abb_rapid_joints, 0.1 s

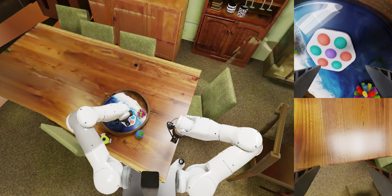R joints 38 -39 -49 -128 97 56 -6, 341 -151 132, 17 5 -98, 90 -42 13, 81. L joints -36 -58 68 -104 -8 3 -36, 470 242 86, 27 7 -96, -57 82 -10, 81. Camera -121 20 1319, 54 4 -84, 6 -100 0
T_ROB_R: MoveAbsJ [38.2,-39.3,-49.2,-128.2,96.6,55.8,-5.8], vmax, fine, tool0;
T_ROB_R: g_MoveTo 81.4;
T_ROB_L: MoveAbsJ [-36.4,-57.8,67.9,-104.1,-7.7,2.6,-35.8], vmax, fine, tool0;
T_ROB_L: g_MoveTo 80.7;

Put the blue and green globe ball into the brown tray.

T_ROB_L: MoveAbsJ [-34.8,-64.5,59.2,-106.7,-18.8,-0.4,-42.8], vmax, fine, tool0;
T_ROB_L: g_MoveTo 81.4;
